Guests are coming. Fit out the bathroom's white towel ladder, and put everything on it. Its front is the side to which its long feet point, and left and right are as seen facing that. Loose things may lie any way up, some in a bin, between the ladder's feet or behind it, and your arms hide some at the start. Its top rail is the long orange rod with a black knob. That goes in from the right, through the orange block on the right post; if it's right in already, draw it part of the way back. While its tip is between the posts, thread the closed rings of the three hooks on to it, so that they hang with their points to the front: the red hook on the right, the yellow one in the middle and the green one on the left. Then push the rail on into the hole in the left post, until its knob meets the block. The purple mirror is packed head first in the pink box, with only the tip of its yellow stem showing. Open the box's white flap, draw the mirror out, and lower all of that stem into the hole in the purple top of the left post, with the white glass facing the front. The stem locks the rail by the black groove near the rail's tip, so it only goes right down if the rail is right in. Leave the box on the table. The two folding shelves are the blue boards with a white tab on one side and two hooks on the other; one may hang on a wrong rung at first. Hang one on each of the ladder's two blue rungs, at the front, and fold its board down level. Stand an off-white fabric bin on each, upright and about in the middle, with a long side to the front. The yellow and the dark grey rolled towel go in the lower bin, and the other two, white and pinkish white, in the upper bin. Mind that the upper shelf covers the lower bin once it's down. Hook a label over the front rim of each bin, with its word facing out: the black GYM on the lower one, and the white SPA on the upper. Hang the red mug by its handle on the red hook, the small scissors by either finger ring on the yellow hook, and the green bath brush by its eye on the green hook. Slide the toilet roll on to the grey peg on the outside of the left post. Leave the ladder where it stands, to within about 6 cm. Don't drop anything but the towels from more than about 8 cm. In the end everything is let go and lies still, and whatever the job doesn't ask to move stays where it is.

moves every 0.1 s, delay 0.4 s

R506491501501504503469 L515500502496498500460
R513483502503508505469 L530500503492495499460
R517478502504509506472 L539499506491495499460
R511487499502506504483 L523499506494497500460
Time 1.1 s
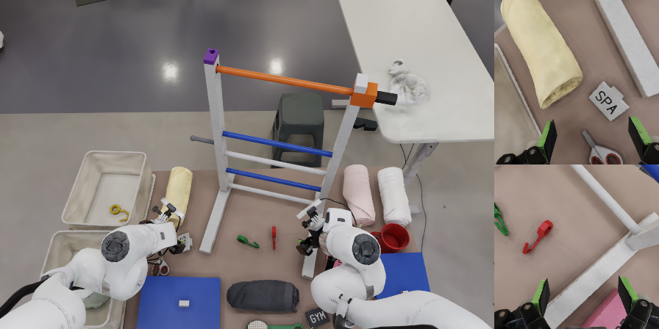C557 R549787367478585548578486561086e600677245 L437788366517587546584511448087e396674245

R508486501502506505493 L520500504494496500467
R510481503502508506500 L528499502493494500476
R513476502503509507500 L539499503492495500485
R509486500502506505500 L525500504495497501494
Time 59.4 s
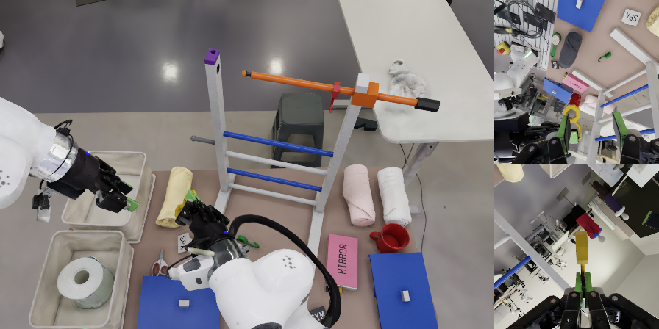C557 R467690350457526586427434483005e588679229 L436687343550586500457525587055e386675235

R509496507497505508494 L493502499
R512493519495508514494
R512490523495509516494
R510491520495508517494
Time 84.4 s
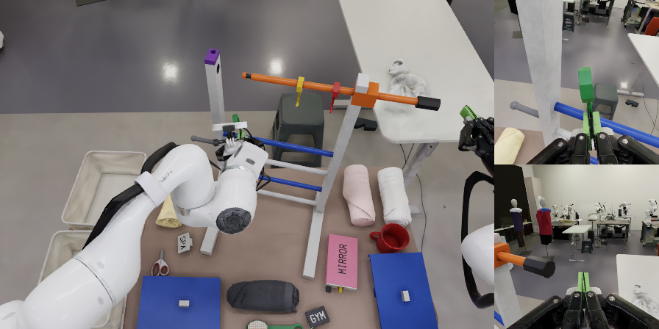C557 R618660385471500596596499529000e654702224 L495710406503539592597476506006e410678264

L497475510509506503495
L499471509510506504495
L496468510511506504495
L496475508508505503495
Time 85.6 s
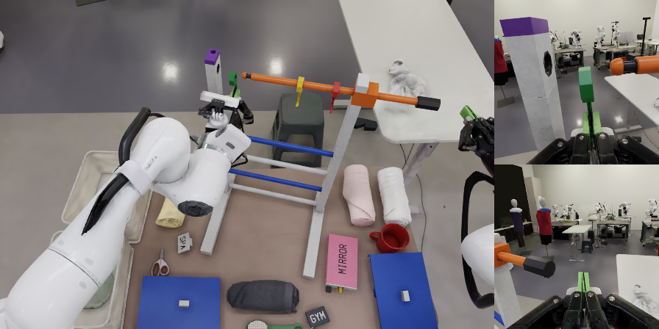C557 R618660385471500596596499529000e654702223 L492678417522505598598496479006e409679268

L499493502502502501495
L500496501
L500498501
hold
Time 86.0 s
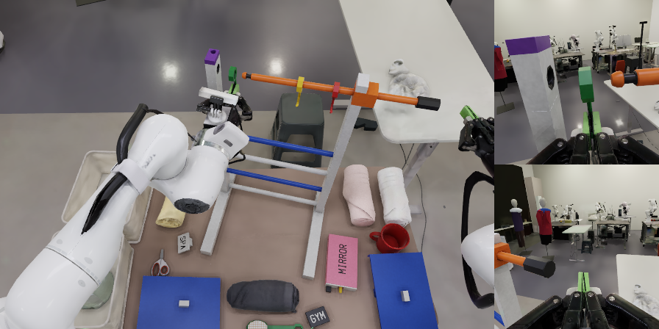C557 R618660385471500596596499529000e654702223 L491675418523502597597498477005e409679269

hold
hold
L504500498
L507501496
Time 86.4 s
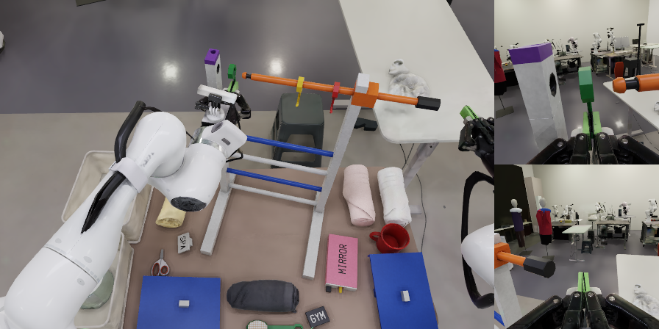C557 R618660385471500596596499529000e654702223 L491673418525501597597500475005e409679269

L508501495500499500495
L507502495
L509501496
L509500496
L509500497
L510500498
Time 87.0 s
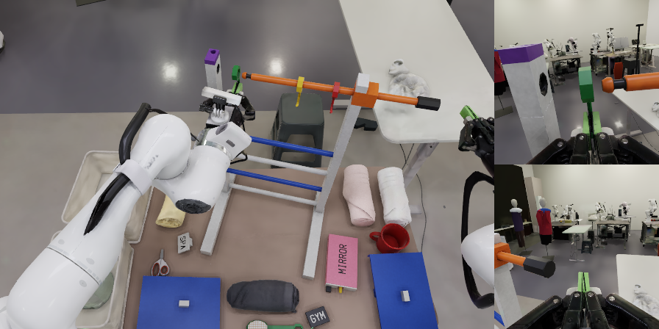C557 R618660385471500596596499529000e654702223 L494673417525500597597499475005e409679269

L510500498
L510499498
L509499498
L508499499
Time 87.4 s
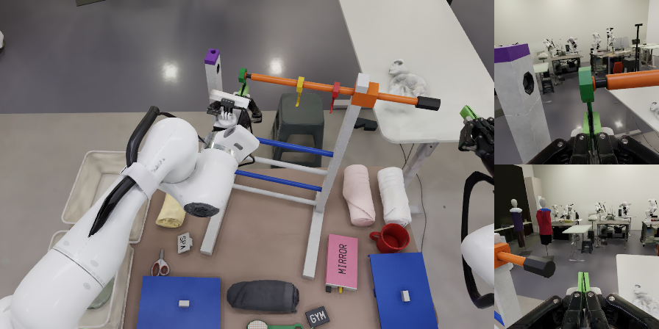C557 R618660385471500596596499529000e654702223 L498674415525501597597499475005e410680269

L506500499
L506500499
L506499498
L507499498
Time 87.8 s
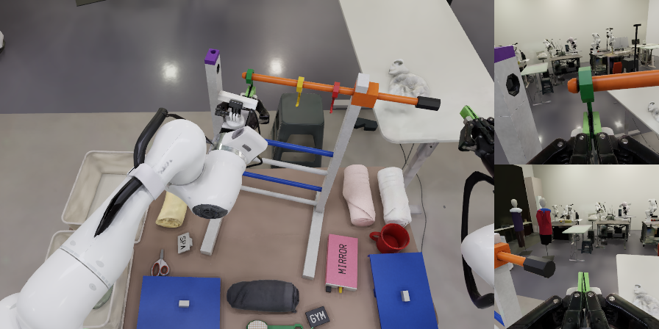C557 R618660385471500596596499529000e654702223 L502674414524500597597499476005e412680270

L504500499
hold
hold
hold
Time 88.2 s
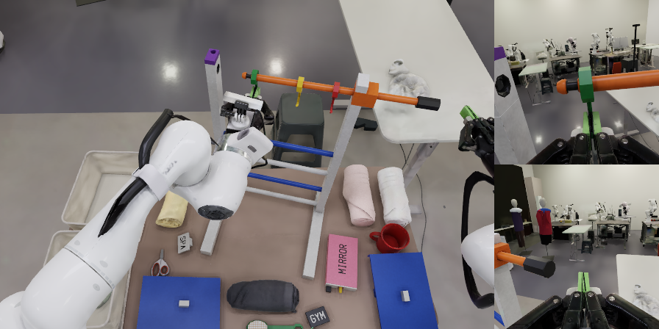C557 R618660385471500596596499529000e654702223 L505674414525500597597499475005e413681270

hold
R489500503 L499497501
R478500506 L500494502
R471499509 L500495502
R473499509
R486499504
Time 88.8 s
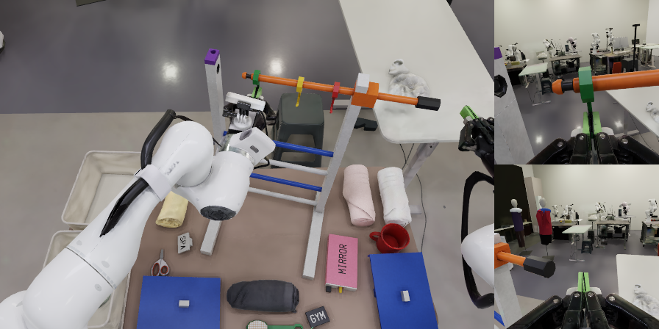C557 R617660385471500596596499529000e653701224 L506673414524500597597499476005e413681270

R488500504 L492500502
R486500504 L485500504
R481500506 L482500504
R490499504 L491500500
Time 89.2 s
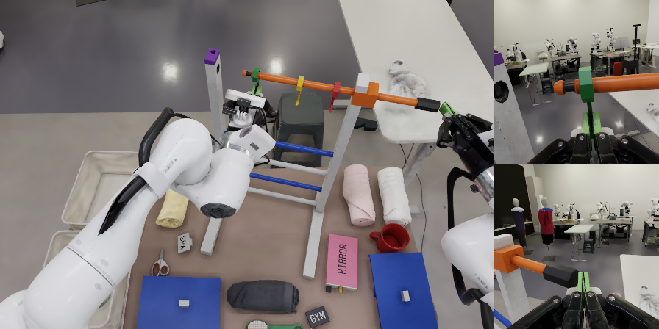C557 R607660388471500596596499529000e646695226 L505672414524501597597499476005e413681271

R495498502 L494501500
R493499502 L492501501
R490500503 L490500501
R492500504 L492500500
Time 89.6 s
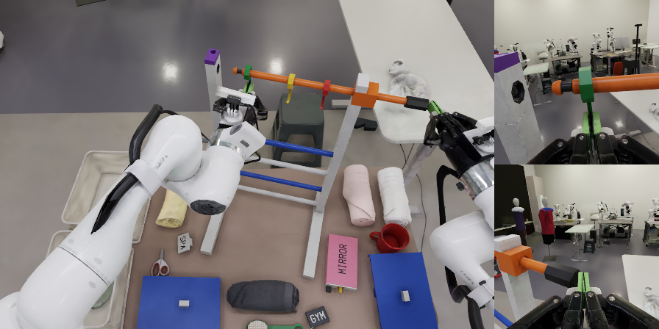C557 R601660389471500596596499529000e642691227 L500672416524501597597500476005e412680270

R494499503 L493501500
R493499503 L493501501
R492499503 L492500501
R495499502 L495500500
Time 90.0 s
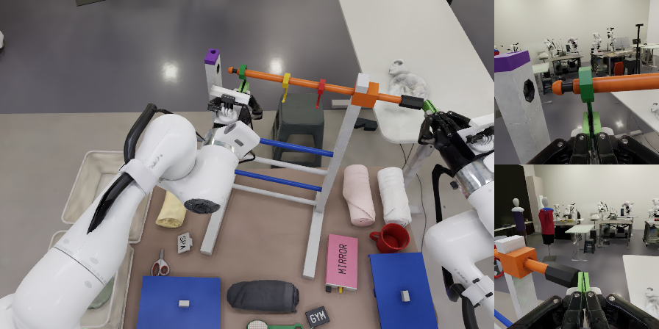C557 R598660390471500596596499529000e639689228 L497672417524501597597500476005e410680270

R499498502 L498501499
R501499501
hold
hold
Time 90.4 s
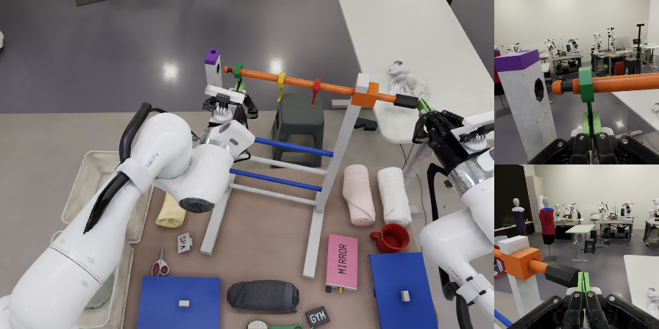C557 R595660391471500596596499529000e637688228 L495672417524501597597500476005e410680269

hold
hold
hold
hold
R497499501 L498500500
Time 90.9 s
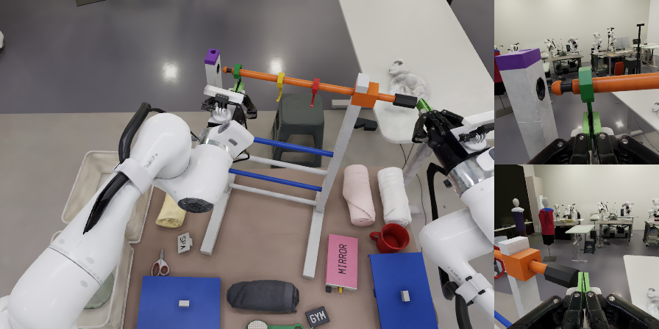C557 R595660391471500596596499529000e636688228 L494672417524501597597500476005e409680269

R494499502 L496500500
R493500502 L495500500
R494500502 L497500500
R494500501 L498500500
R493500501
R493500501
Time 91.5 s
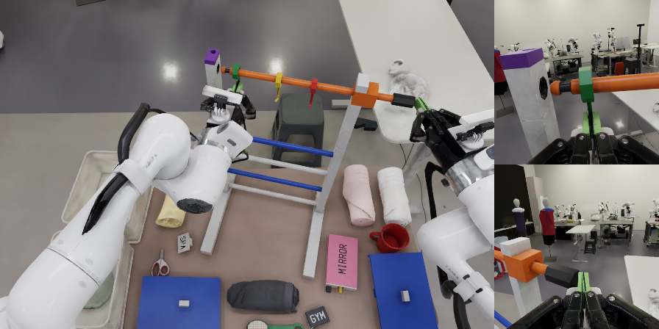C557 R594660391471500596596499529000e636687229 L493672417524500597597499476005e409679269

R494500501
R495499501
R494500502
R493500502
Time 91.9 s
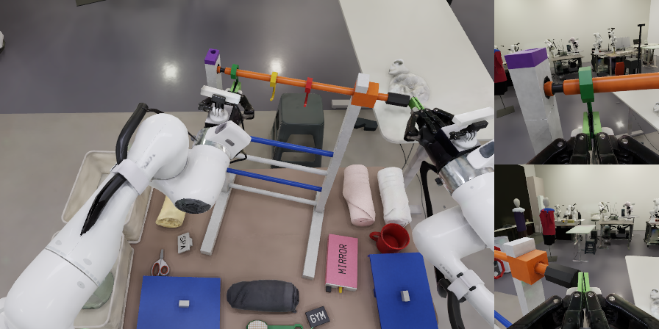C557 R591660392471500596596499529000e633686230 L493672417524500597597499476005e409679268

R493500502
R494499501
R495499501
R494500501
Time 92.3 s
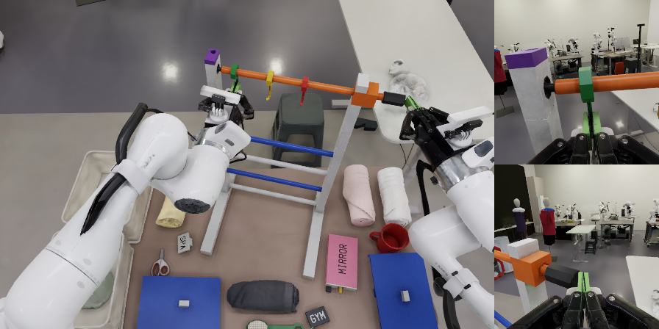C557 R588660393471500596596499529000e631685230 L493672417524501597597499476005e409679268

R494500502
R493500502
R492500501
R492500501
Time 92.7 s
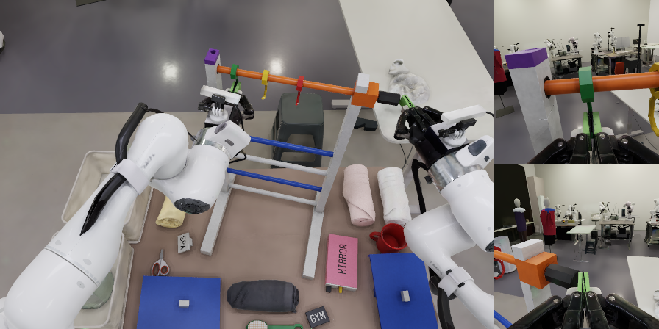C557 R586659393471500596596499529000e629684231 L493672417524501597597499476005e409679268

R500500500
R500500500500500500500
hold
hold
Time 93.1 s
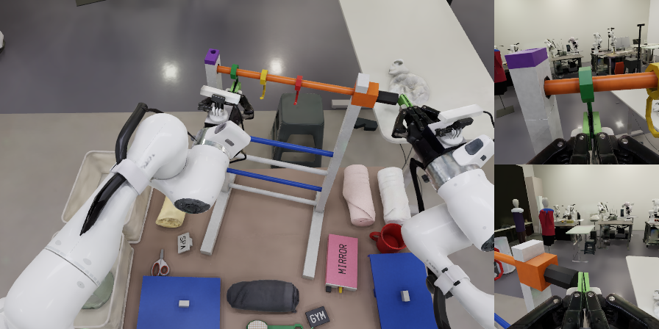C557 R585659394472499596596499528000e627683231 L493672417524501597597499476005e409679268

hold
hold
hold
R512501496 L500500500500500500515
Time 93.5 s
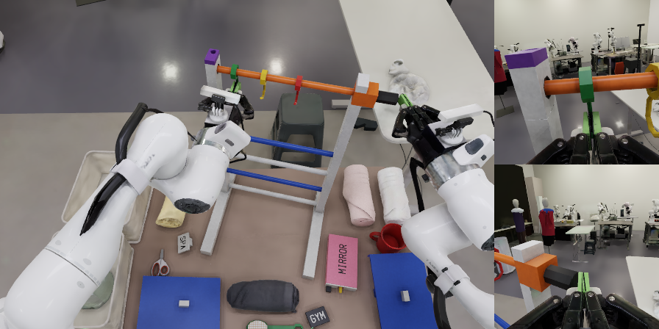C557 R585659394472499596596499528000e627683231 L493672417524501597597499476005e409679268

R524500493 L500500500500500500515
R530500491 L496500485500500500514
R525501493 L493500471500500500505
R515501496 L491500470
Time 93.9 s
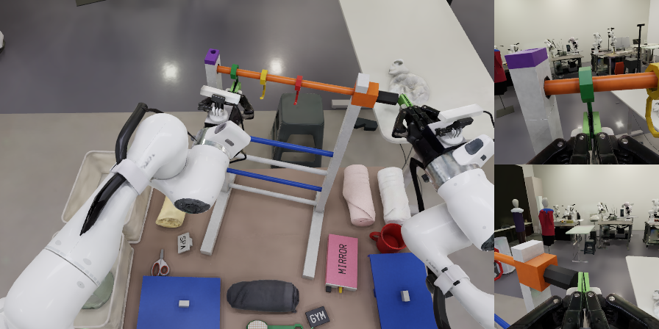C557 R586659394472499596596499528000e628683231 L493672417524501597597499476006e408679268

R507500498 L491507474499500505514
L492516476497502509514
L492521476495503514514
L491521481495504517506
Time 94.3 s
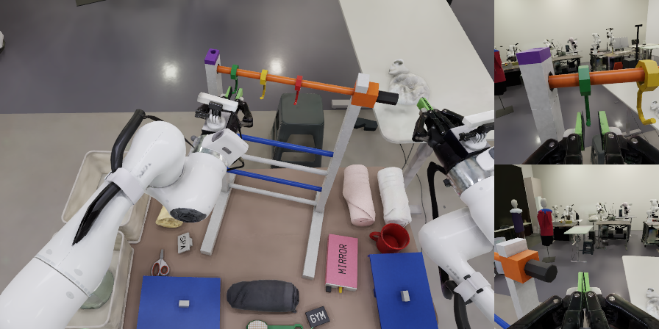C557 R597659391473499596596500527000e635687228 L491671410525500597597499475021e405677263

L493527488495505518500
L494528489495505518500
L493526487496505517500
L493526486496506517500
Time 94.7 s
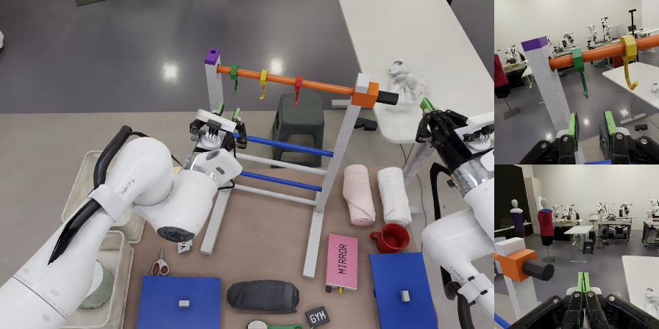C557 R597659391472499596596500528000e637688228 L488677400528508596595514472035e399675255

L492528487496507517500
L491528487496506518500
L491528486496507518500
L491529486496507517500
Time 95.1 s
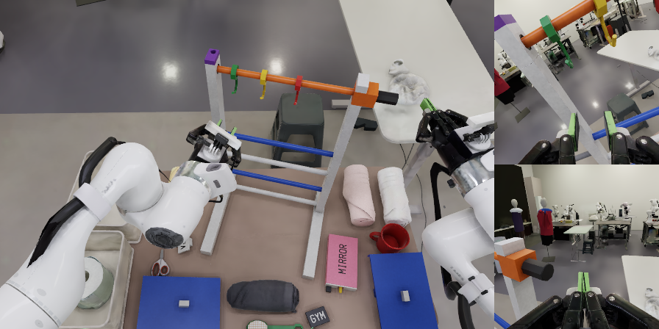C557 R597659391472499596596499528000e637688228 L487687396531520593587534464035e396675251

L490529488496508516500
L490529488496508517500
L490529487496508517500
L489529487496509516500
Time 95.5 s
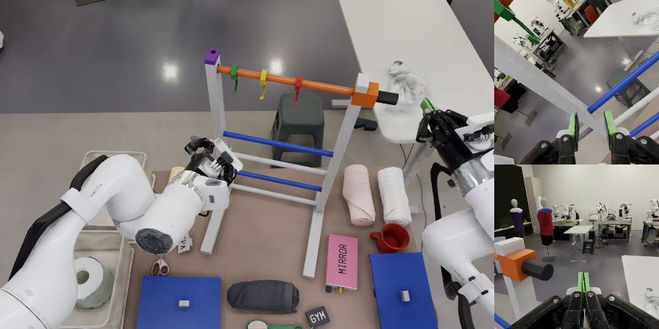C557 R597659391472499596596499528000e637688228 L483700390533534588569555453035e392674248

L488529487496510516500
L487529488496510516500
L487528488496510515500
L487528488496510515500
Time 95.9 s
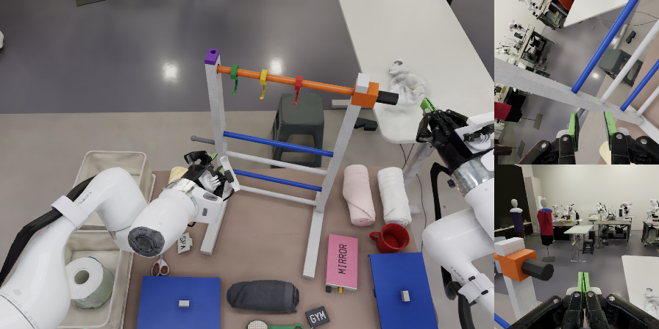C557 R597659391472499596596499528000e637688228 L479712385533546582547568443035e387675246

L486529489495511515500
L487528488495512515500
L486528488495512514500
L485528489495512513500
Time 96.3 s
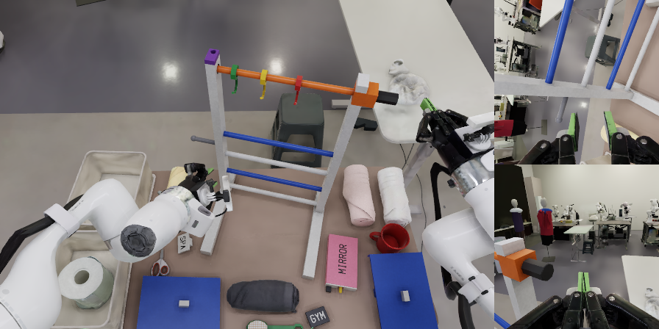C557 R597659391472499596596499528000e637688228 L475722381533556576524573436035e382675245

L485527489494513513500
L484527489494513513500
L484527489494514513500
L484527489494514512500
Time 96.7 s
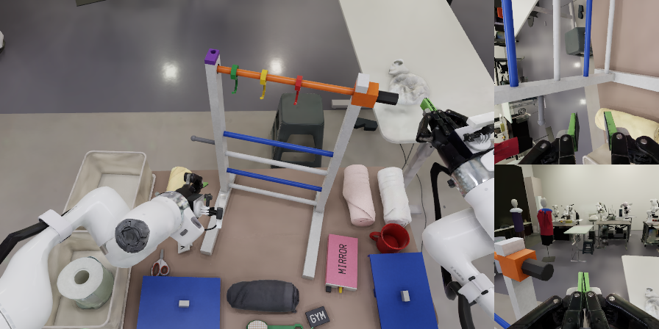C557 R597659391472499596596499528000e637688228 L468735376530569566493570429035e375677246

L484527489493514511500
L483526489493514511500
L483526489493515511500
L483526490493515510500
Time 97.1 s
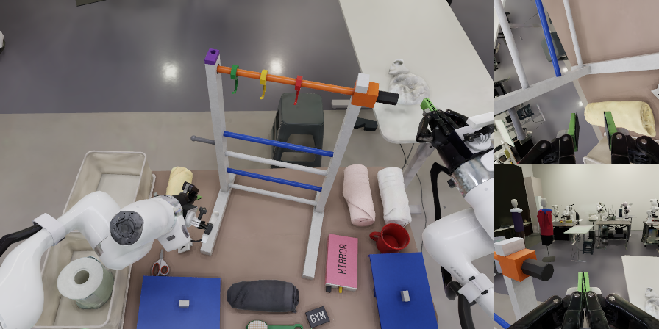C557 R597659391472500596596499528000e637688228 L461746372527579555466561429035e370678248

L483526490493515509500
L482526490493516509500
L482525491493516509500
L482525491492516509500
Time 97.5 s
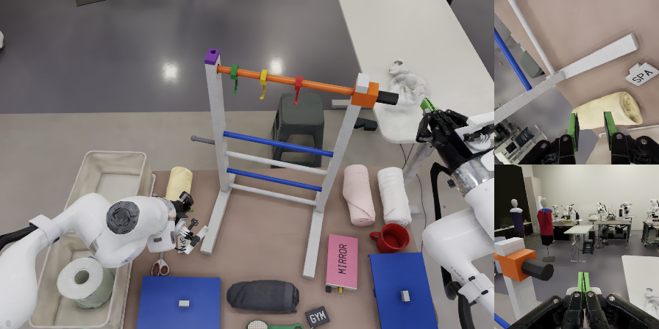C557 R597659391472500596596499528000e637688228 L454757368522588542442547433035e365680251

L482524491492516508500
L482524491492516508500
L481524491492516507500
L481524491492516507500
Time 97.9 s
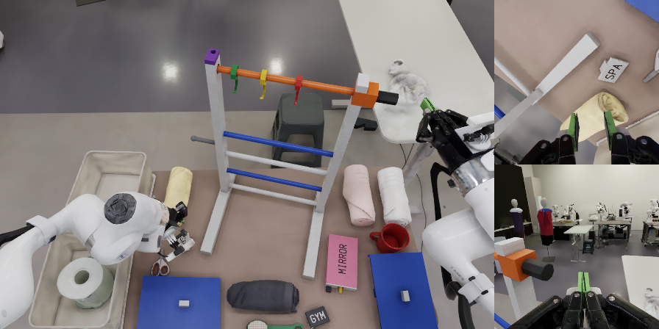C557 R597659391472500596596499528000e637688228 L447766365518593531424533444035e363681253

L490514495495509504500
L492512496496508504500
L491514495495510505500
L487517495494510505500
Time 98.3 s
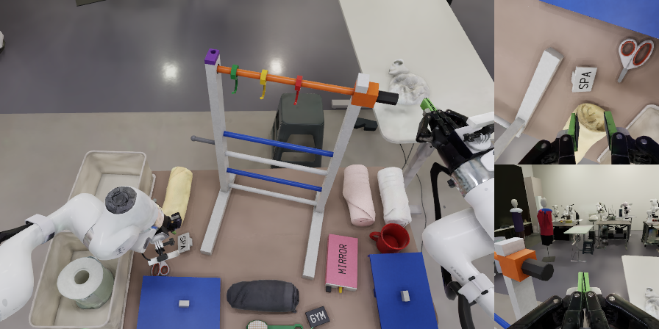C557 R597659391472499596596499528000e637688228 L438776361512598517410518461035e361683257

L494509497497506502500
L496507497497504502500
L495508497497505502500
L494509497497506502500
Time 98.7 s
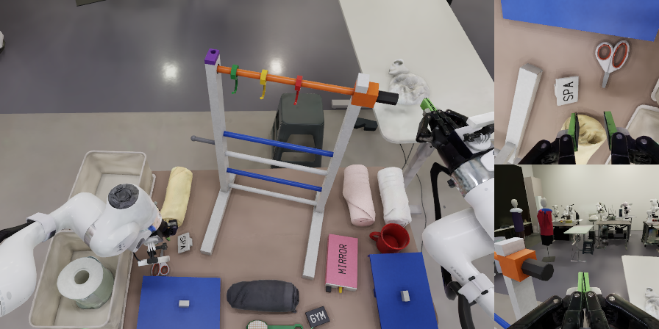C557 R597659391472499596596499528000e637688228 L432783359505600508403507476035e362683259

L496507497497505501500
L496506496497504502500
L496506497497504502500
L496506497497504502500
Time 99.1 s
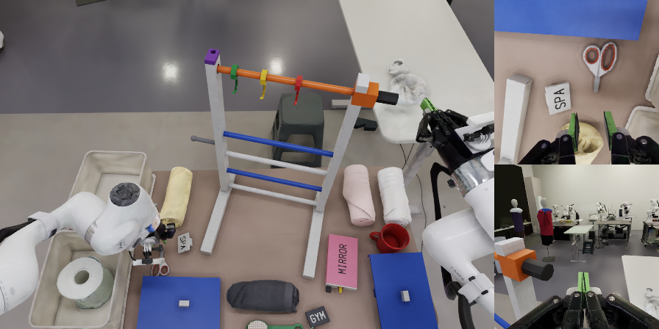C557 R597659391472499596596499528000e637688228 L429786359503600505402504482035e363683261

L497506498498503501500
L499504498
L501502498
L501502498
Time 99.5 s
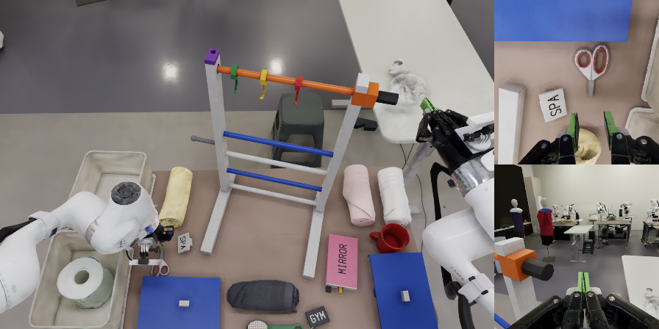C557 R597659391472499596596499528000e637688228 L427788358500600502401501488035e363683262

L501502499
L501502499
hold
hold
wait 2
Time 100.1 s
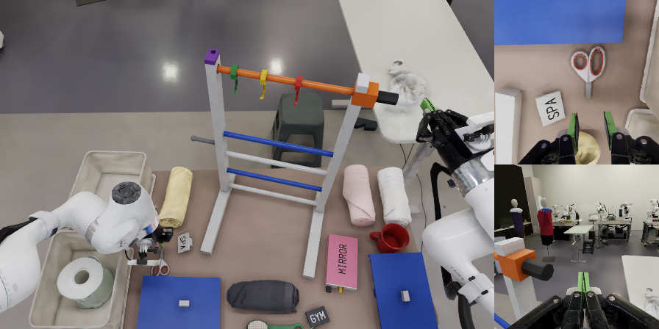C557 R597659391472499596596499528000e637688228 L427789357500600501401500490035e363683262

L500514499
L500528500
L501523500
L501518501
L500516501
